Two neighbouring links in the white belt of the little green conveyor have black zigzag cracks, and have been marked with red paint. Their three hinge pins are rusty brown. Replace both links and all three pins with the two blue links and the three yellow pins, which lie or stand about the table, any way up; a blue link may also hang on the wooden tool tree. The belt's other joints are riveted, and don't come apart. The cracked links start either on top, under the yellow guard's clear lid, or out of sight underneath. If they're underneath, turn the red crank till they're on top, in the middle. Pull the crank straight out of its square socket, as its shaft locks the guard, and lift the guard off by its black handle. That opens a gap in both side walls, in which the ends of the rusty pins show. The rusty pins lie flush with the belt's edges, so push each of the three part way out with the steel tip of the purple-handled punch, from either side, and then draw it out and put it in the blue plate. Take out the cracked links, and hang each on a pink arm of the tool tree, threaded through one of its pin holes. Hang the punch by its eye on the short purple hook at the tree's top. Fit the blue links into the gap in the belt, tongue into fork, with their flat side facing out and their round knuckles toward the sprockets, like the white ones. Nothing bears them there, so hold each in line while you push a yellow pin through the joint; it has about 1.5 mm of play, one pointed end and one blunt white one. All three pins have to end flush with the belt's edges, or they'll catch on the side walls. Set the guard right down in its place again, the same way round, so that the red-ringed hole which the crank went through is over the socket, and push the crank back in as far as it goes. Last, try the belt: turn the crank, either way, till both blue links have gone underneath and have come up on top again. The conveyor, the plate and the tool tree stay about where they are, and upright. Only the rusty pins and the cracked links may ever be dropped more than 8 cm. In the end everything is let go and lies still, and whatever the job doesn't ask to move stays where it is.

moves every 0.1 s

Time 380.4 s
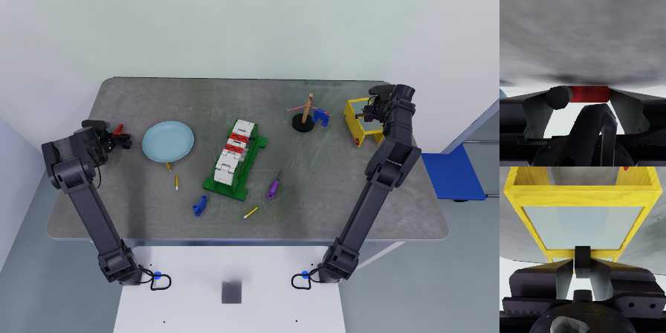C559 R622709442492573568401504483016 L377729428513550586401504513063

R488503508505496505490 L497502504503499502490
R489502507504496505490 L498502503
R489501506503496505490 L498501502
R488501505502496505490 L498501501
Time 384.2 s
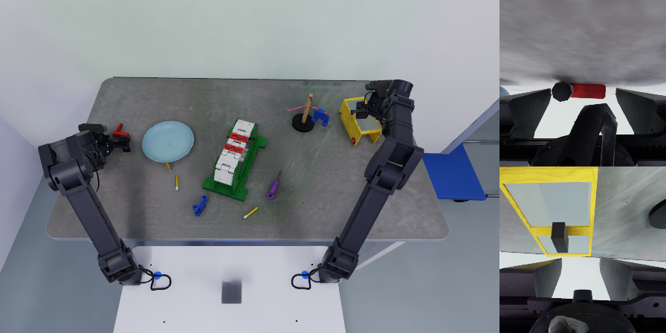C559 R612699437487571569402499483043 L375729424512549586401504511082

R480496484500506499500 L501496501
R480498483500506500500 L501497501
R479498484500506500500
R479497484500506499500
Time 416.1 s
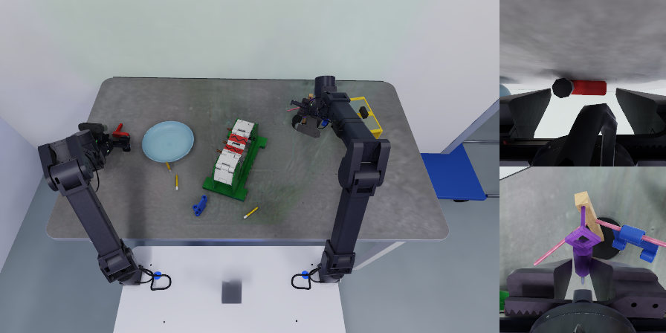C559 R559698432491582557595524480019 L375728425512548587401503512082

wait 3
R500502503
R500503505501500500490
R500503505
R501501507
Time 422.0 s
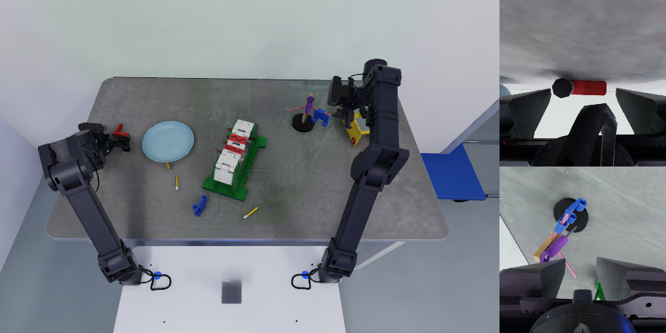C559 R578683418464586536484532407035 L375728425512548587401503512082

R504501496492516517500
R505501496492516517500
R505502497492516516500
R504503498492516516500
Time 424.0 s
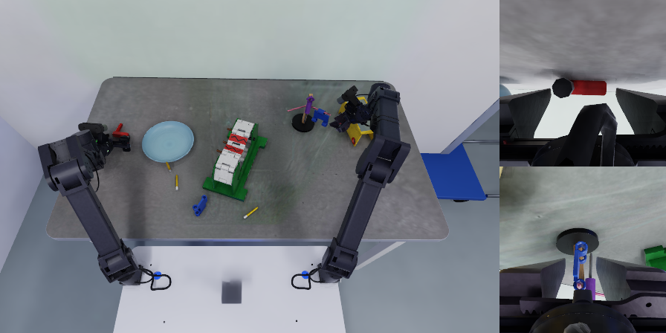C559 R585706427448577538435493425035 L375728425512548587401503512082

R499507506
R499504504
R499501502
R499499502
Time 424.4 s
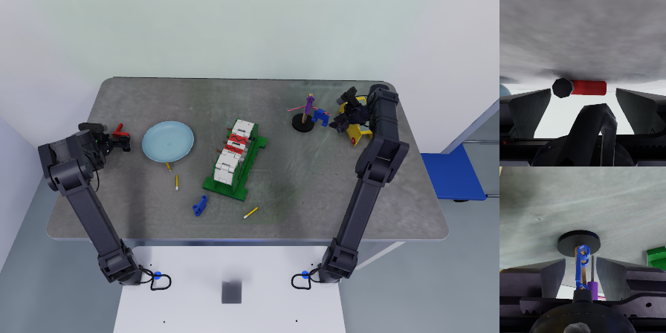C559 R585708427448577538434492425035 L375728425512548587401503512082

R499499502
R499500501
R498500501
hold
hold
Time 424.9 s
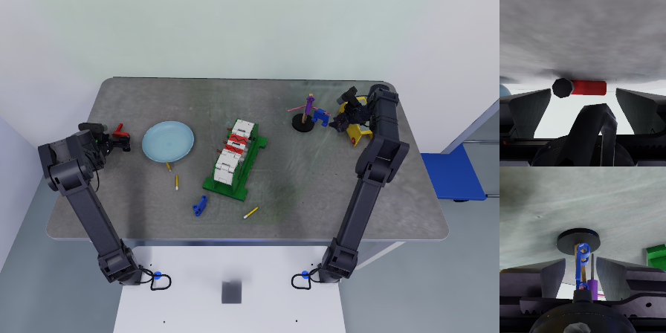C559 R584708428447575538435492425035 L375728425512548587401503512082

hold
hold
hold
R497506503500500500505
R494511505500500500505
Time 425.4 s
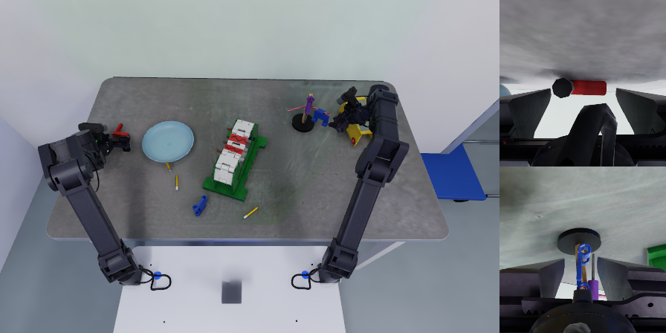C559 R584709428446575539435492425038 L375728425512548587401503512082

R490514507
R489514508
R490513508
R491514507
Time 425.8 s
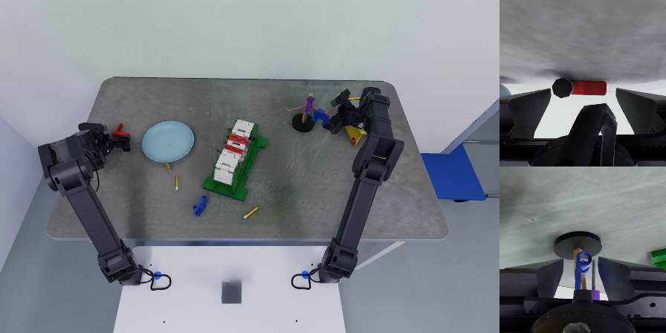C559 R580714431446575538435491424039 L375728425512548587401503512082

R494509504
R498504502
R501501501499501499469
R501501500499501499469
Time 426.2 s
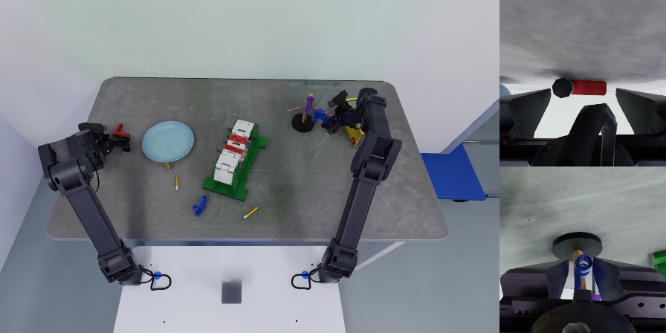C559 R579716432445574538435491425022 L375728425512548587401503512082

R501501499499501499483
R501501499499500499492
R501501499499500498492
R501501500499500499492
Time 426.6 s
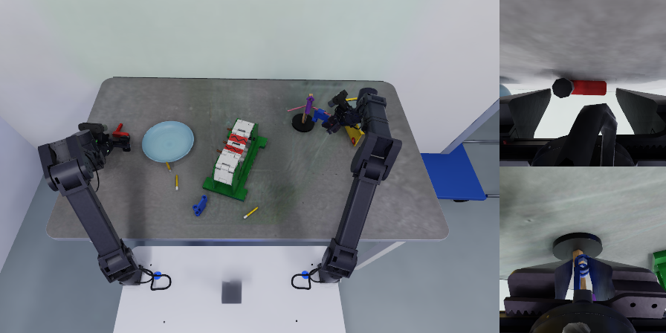C559 R579715432446575538435491425018 L375728425512548587401503512082

hold
hold
R506499495
R512497490
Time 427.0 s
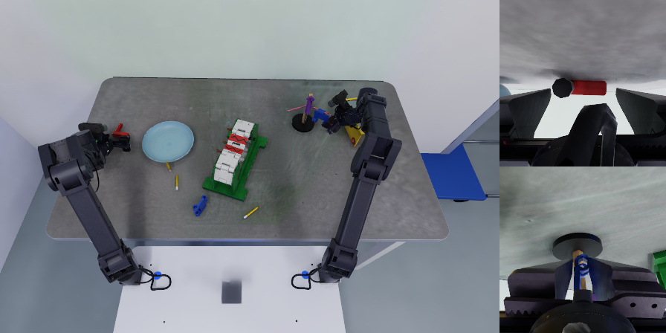C559 R579715431446575538435491425018 L375728425512548587401503512082

R517495485
R518495483
R512496489
R511497491
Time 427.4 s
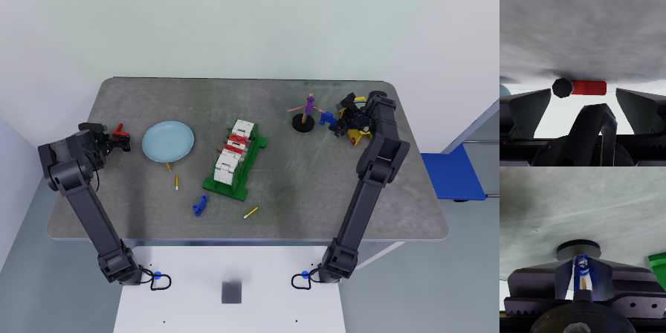C559 R585714427446575538434491425018 L375728425512548587401503512082

R510497491
R512496490
R508497493
R507497494
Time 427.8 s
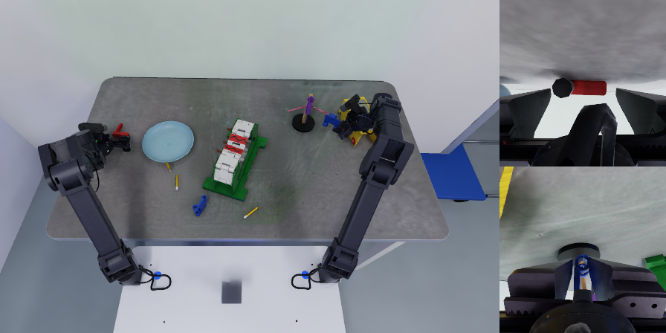C559 R588713424446575538434491425018 L375728425512548587401503512082

R506497494
R507497493
R507496494
R506494495
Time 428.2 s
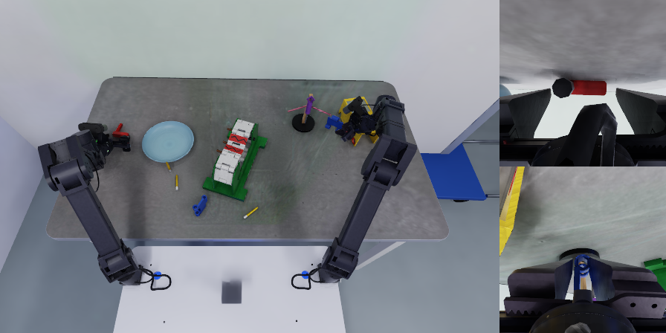C559 R591714422447576537434490426018 L375728425512548587401503512082

R504493496
R502494498
R499495499
R498495500
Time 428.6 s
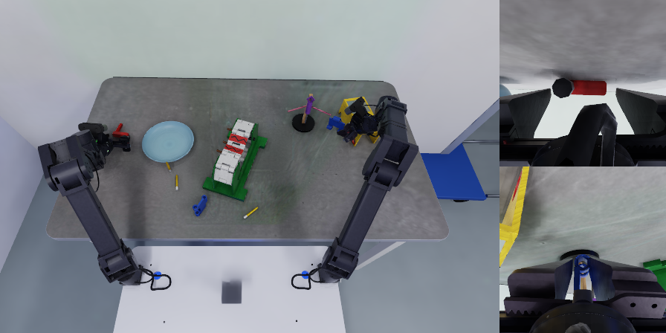C559 R592714421447576537434490426018 L375728425512548587401503512082

R499494500
R499494501
R499494501
R499495501
R499496501
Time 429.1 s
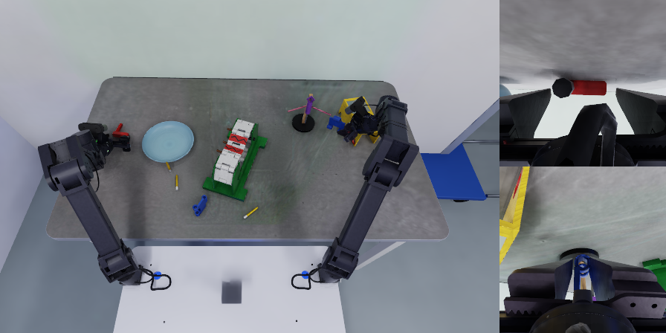C559 R592713421447576537434491425018 L375728425512548587401503512082

R499497500
hold
hold
hold
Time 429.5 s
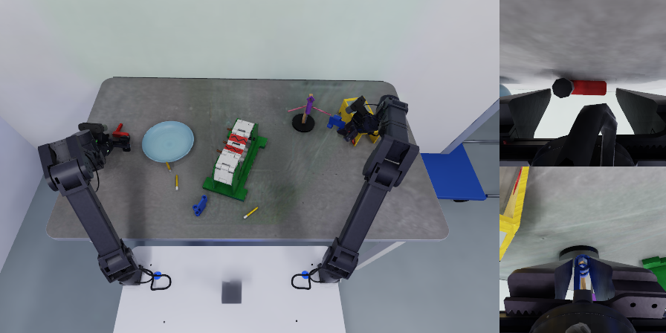C559 R592712421446575538435491425018 L375728425512548587401503512082

hold
R496501489494506500490
R492502479488511500490
R492501476485515499490
R492502476485516499490
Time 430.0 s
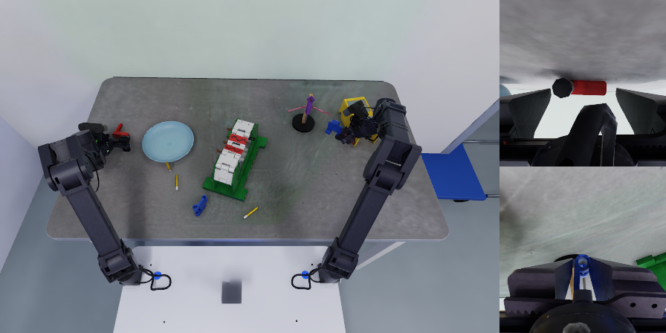C559 R588712412449580533426480435018 L375728425512548587401503512082

R493504475484516499490
R493504475484516499490
R492503475483516499490
R492503475483516499490
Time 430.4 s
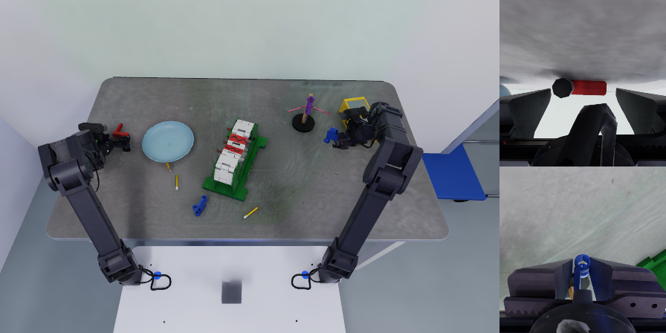C559 R584713403455586525416469456018 L375728425512548587401503512082

R492503473483516499490
R493503472483517499490
R492502473483517499490
R491503473484516499490
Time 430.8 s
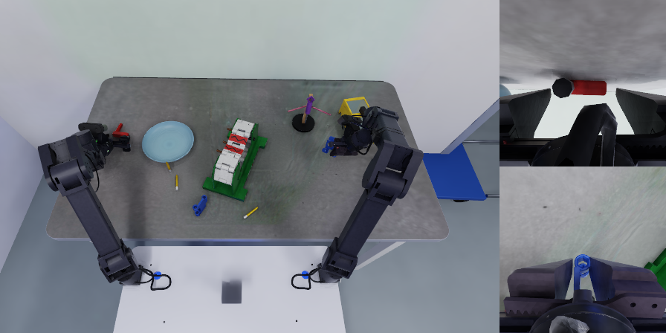C559 R581713392458589516410461480018 L375728425512548587401503512082

R488503474483516499490
R487502474483516499490
R484502475483515499490
R483502476483515498490
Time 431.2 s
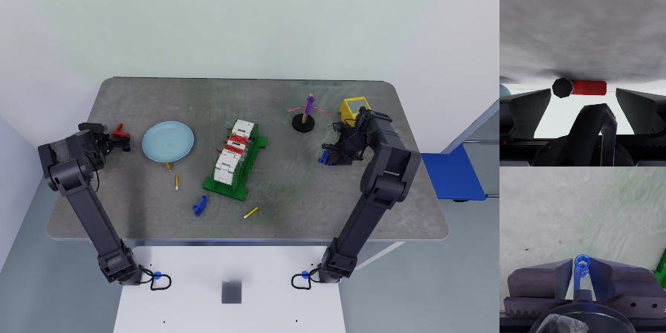C559 R574714382459591504409459505018 L375728425512548587401503512082

R481502478484515498490
R480502479485515498490
R479502481485514498490
R478502482486513498490
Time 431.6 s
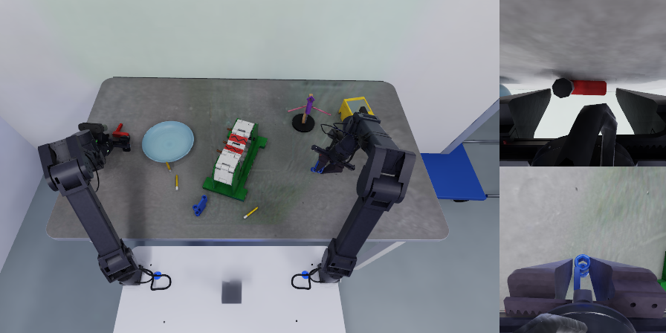C559 R565714375458591494412461528018 L375728425512548587401503512082

R477501483486513498490
R476501484486513498490
R475501484486513499490
R475501484487513499490
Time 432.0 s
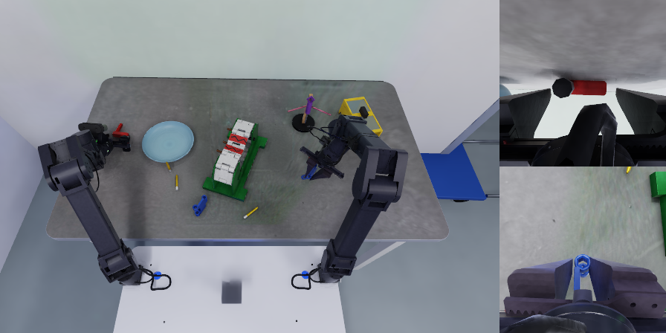C559 R555715369457589485418468547018 L375728425512548587401503512082

R475500484487513498490
R475500485487513498490
R475501485487513499490
R476501485487513499490
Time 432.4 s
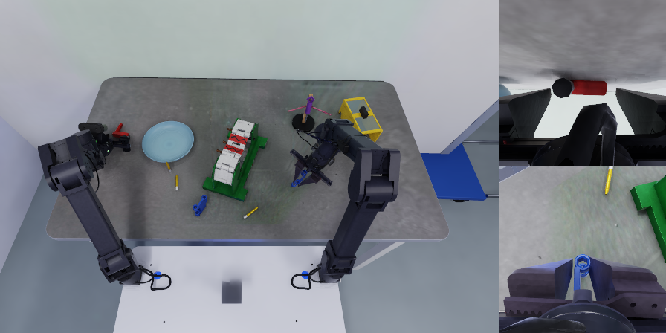C559 R544715363453586478426476563018 L375728425512548587401503512082

R475501485487512498490
R475501486487512498490
R475502486487512498490
R477502486487512498490
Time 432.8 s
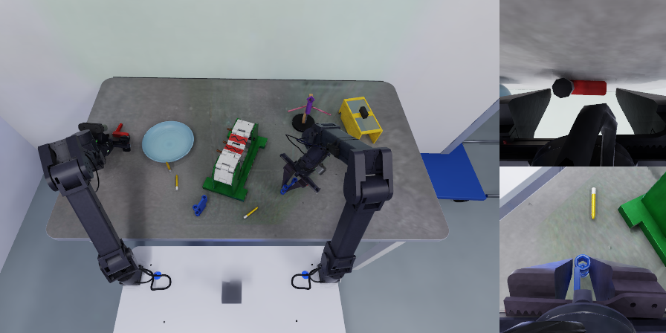C559 R534715357449581471436487575018 L375728425512548587401503512082

R486502491491509498490
R489504493493507497490
R490507493494506497490
R489507492493506498490
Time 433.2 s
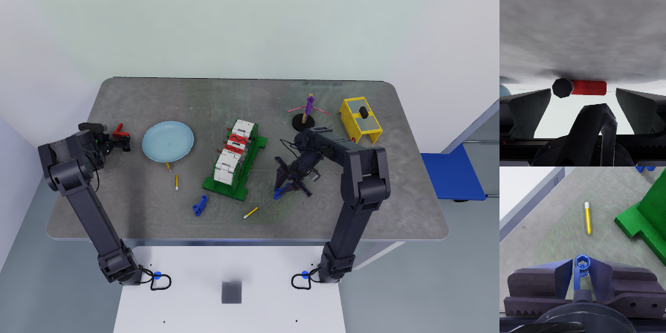C559 R528716354447578469443494582018 L375728425512548587401503512082

R493506494495505498490
R497508496497503497490
R500509498498501497490
R502510499
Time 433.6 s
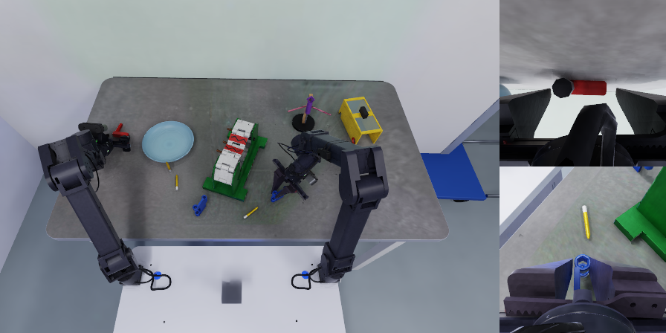C559 R526718353445577468445496584018 L375728425512548587401503512082

R502510498
R502510498
R502510499
R503507499
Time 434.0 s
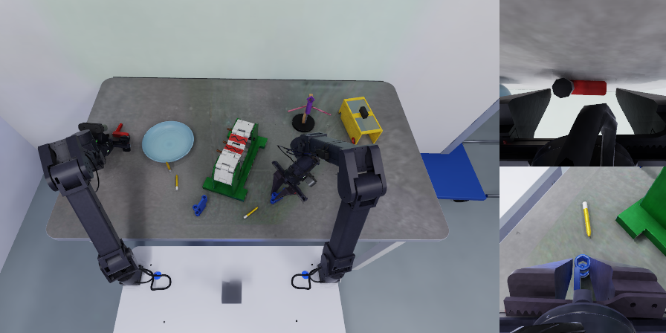C559 R526721353445577468445497584018 L375728425512548587401503512082

R503504499
R503503499
R503502499
R503502499
R503503499
R503503499
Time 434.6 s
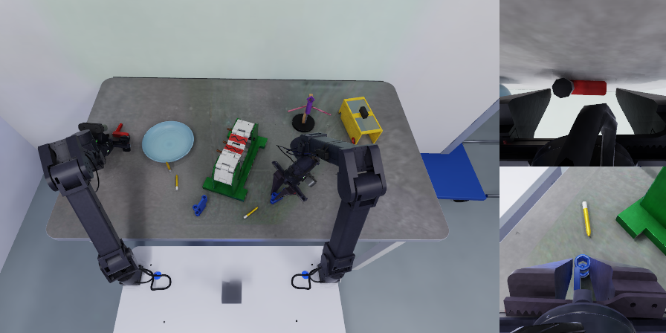C559 R526721353445577468446497584018 L375728425512548587401503512082

R502502499
R502501499
R502501499
R502502499
R501501499
R501501499
R501501499
R501501499
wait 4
R501500500 L511495497501505502460
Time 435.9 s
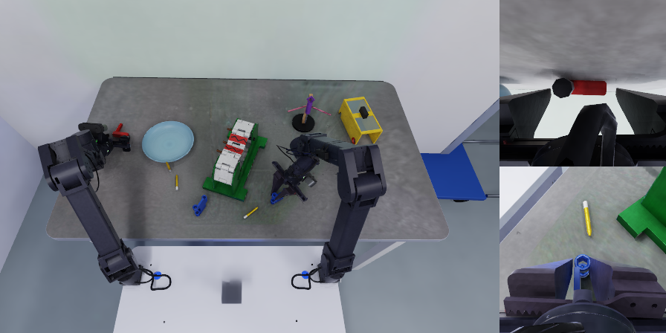C559 R526721353446578467446497584018 L376728424512548587401503512075

R501499500 L522491494501510503460
R501499500500500500523 L531487494502515503460
R501499500500500500523 L532488493503516502479
R498497501500501502516 L532489492502515502491
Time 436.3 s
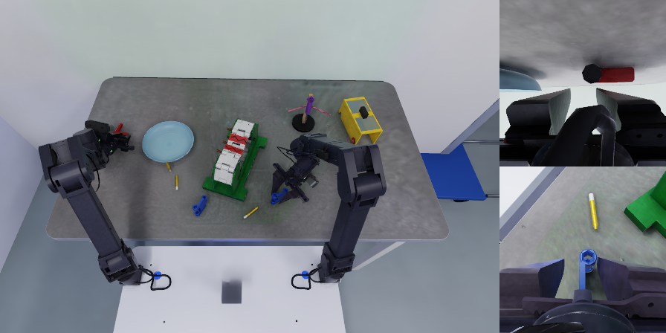C559 R528722352451580466444501583038 L386723422525547585404499528029

R494494503500501505500 L532489492502515503500
R494484503500501505500 L532488492503516503500
R494475502501501504500 L531489491502516503500
R496471500 L531489490502515502500
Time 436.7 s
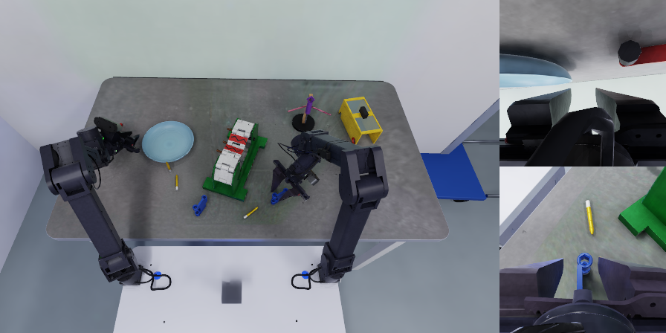C559 R527717353449579468445499584040 L397718420538545581411494546028

R496471499 L532489490502515502500
R497482499 L532489491502515502500
R497492499 L532489491502515503500
R497497500 L532489490502516503500
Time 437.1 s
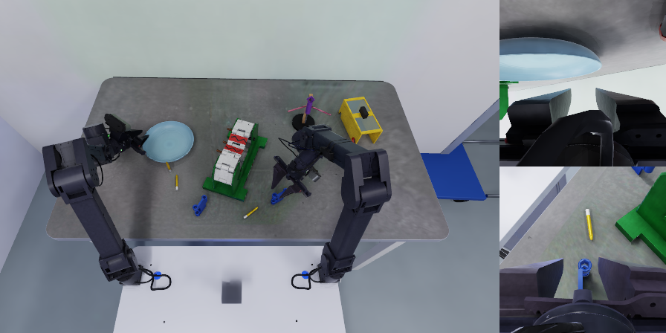C559 R527712353449579467445499584040 L408714417551545574421489561028

R497497500 L531488490503516502500
R497497500 L531488490503516502500
R497497500 L531488491502515502500
R497497501 L531487491502515502500
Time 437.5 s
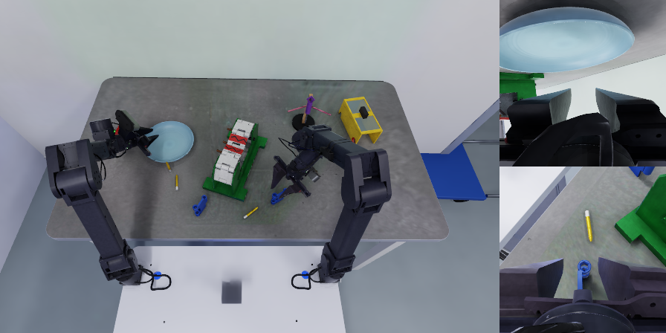C559 R527712353448579467445499584040 L420710415562544565434484574028

R498498501 L531487490502515502500
L531488489502516502500
L531488489502516502500
R495492507506501506487 L531488489502515502500
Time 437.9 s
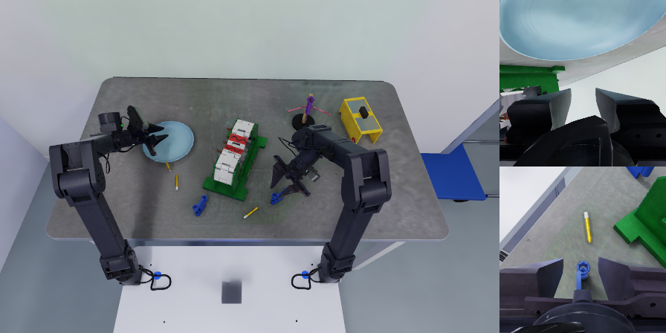C559 R526711353446578468446497584037 L431705412572545553450480584028

R490484513512501511487 L531488489502515502500
R488480519517502514493 L531487489502516502500
R488481520518501514500 L530487488502516502500
R488481521518501514500 L530488487501515501500
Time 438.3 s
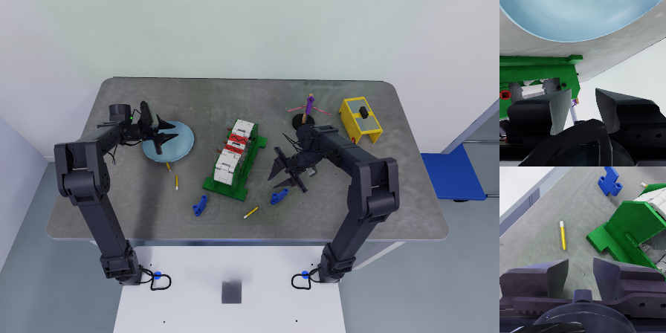C559 R522704359433573484450473583028 L442700410579547541468474591028

R487481521519501514500 L530489487501515501500
R487483521519502514500 L530489488501515501500
R488485521519502515500 L530490488501515502500
R488488522519502515500 L530490487500515502500
